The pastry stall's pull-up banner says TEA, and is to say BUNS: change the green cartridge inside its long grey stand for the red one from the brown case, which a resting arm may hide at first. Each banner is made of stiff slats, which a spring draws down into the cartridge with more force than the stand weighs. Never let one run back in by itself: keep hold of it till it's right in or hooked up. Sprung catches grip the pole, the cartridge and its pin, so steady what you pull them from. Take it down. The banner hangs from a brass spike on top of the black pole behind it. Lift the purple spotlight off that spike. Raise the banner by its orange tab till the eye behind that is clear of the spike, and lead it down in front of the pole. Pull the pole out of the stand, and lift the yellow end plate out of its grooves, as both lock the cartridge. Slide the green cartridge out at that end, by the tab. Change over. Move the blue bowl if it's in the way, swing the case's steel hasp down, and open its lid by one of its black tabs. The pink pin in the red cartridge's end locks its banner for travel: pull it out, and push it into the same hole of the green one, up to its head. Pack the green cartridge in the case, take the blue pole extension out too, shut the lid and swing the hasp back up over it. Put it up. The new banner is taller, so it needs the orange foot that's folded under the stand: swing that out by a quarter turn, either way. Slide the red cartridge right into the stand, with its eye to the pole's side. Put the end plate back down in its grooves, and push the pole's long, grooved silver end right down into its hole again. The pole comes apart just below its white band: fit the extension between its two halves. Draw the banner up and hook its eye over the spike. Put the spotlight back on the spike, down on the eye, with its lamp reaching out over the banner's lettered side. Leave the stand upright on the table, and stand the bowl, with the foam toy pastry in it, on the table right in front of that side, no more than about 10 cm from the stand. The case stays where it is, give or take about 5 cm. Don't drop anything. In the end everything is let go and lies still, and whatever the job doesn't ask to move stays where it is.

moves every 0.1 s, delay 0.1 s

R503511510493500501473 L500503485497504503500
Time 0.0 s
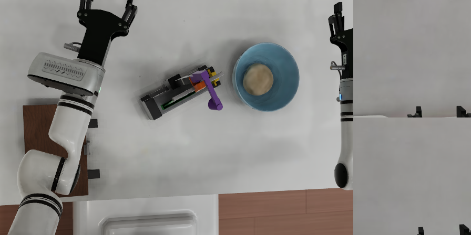C603 R628672304500505600600493501059e623621196 L511676305528516595595484474059e476621195

R506523520487499502473 L501505471494509507500
R509519517489500502484 L495506473494507506500
R505514519488499502500e514491509 L495504473494507506500
R503515523485499504500 L499505467493510508500
R506509519489500503500 L497505473495508506500
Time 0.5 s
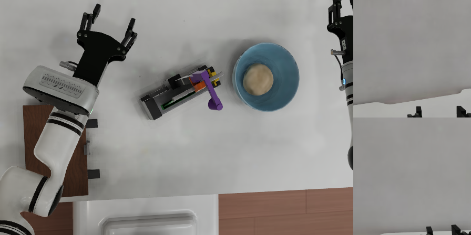C603 R630682313498526597600499502034e628618199 L512678292539528588592490463059e463618186

R502506516490500503500 L496505473495508507500
R498508515486500504500 L499506467493510508500
R499504513489501503500 L497505474495507506500
R497502508490501504500 L497505474495507507500
R493505504486501506500 L499506467493510508500
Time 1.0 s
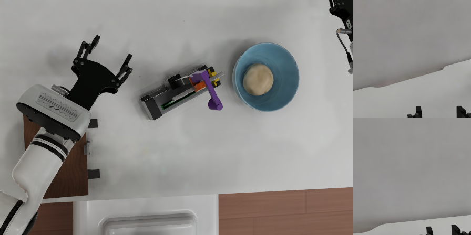C603 R631686319496545589600507501034e634612205 L511681278547541578587496450059e451611180

R495501505490500505500 L498505473494508507500
R492501500489500504500 L498505474494509508500
R490505493484500504500 L503506468493511509500
R485503486482501507500 L506506469492512510500
R486502481482500505500 L510505473491513510500
